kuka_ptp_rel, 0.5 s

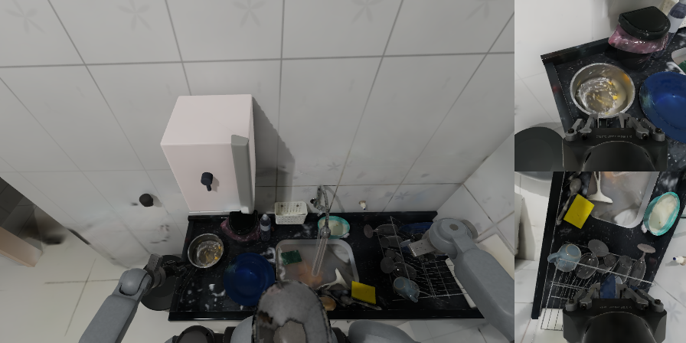R joints -36 -31 2 115 11 5 -70, 329 -528 365, 27 -17 -95, 94 27 22, 27. L joints 155 -27 -97 -118 -64 34 25, 353 404 176, 53 -33 -78, -42 -90 9, 35. Camera -67 41 1305, 65 3 -76, 1 -100 -3

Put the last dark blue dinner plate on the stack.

R: PTP_REL {A1 -33.95, A2 -8.72, A3 18.19, A4 -21.47, A5 3.38, A6 -7.74, A7 -4.32}
R: GRIP(26.0)
L: GRIP(36.1)
